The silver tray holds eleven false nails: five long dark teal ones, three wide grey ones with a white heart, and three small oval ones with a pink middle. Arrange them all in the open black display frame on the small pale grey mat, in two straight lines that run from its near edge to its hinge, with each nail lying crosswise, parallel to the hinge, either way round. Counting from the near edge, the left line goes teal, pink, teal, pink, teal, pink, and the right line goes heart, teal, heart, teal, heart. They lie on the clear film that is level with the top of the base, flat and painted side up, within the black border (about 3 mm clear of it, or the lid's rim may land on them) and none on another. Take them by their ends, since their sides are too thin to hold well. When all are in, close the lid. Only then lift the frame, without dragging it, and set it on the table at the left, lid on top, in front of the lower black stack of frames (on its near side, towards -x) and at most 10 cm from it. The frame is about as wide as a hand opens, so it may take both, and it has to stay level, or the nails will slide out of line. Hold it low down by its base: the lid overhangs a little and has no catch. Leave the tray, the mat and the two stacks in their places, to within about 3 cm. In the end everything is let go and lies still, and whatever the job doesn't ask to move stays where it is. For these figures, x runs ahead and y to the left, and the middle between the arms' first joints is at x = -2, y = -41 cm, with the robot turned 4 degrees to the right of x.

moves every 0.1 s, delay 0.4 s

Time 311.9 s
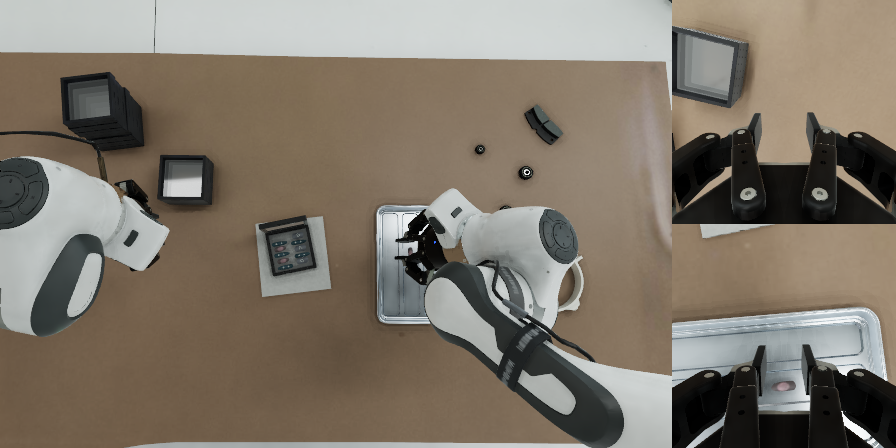C581 R537716274458591503508500600031e598589183 L426690279499600504522504403044e402585166

R503508496499496507500
R503506497499496507500
R502505498499497506500
R500504499498498506500
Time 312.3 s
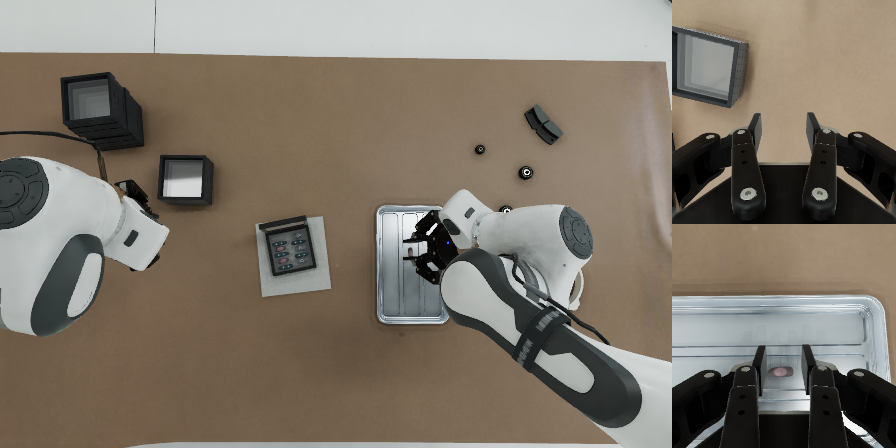C581 R540718273453588501501499600031e601589185 L426690279499600504522504403044e402585166

R498502499498499505500
R497501498499500504500
R497501498499501504500
R497501496499501503500
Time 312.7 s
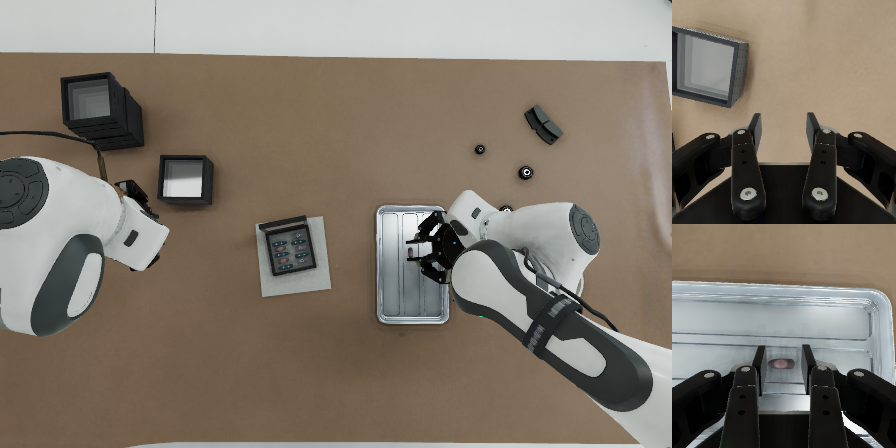C581 R542720273451587499497499600031e603590187 L426690279499600504522504403044e402585166

R497501496499501503500
R498501496
R500502497
R501502497
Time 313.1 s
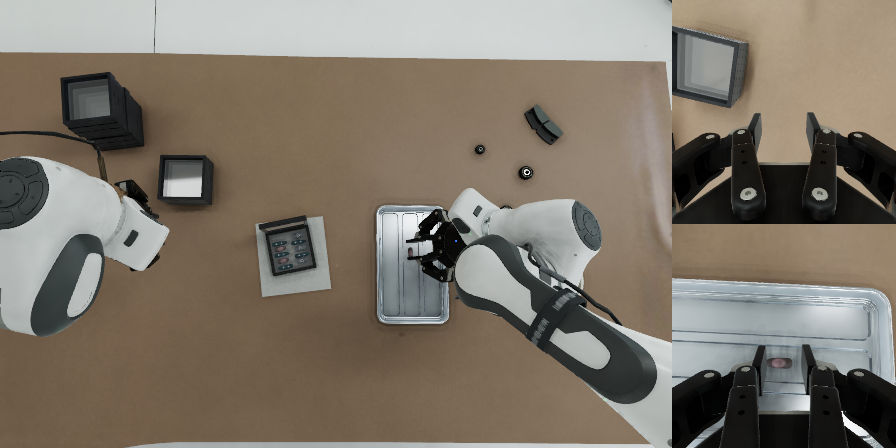C581 R542720274449586498496500600031e604591187 L426690279499600504522504403044e402585166

R501501498
R501501498
R501501498
R501501498
